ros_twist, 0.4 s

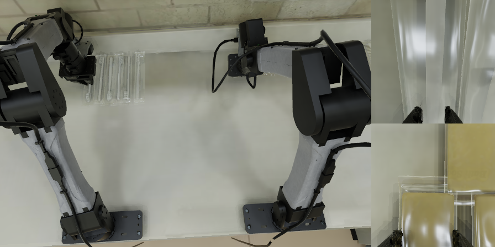R 467 -181 15, 50 1 -86, 0 -100 -1, 34. L 444 314 16, 3 0 -100, 2 -100 0, 17. Camera -12 7 702, 39 0 -92, -5 -100 -2

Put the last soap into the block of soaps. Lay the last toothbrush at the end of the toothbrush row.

right_twist: {linear: {x: 0.000, y: 0.000, z: 0.000}, angular: {x: 0.00, y: 0.00, z: 0.00}}
right_gripper: {position: 0.000}
left_twist: {linear: {x: -0.002, y: -0.003, z: -0.003}, angular: {x: 0.00, y: 0.00, z: 0.00}}
left_gripper: {position: 0.000}
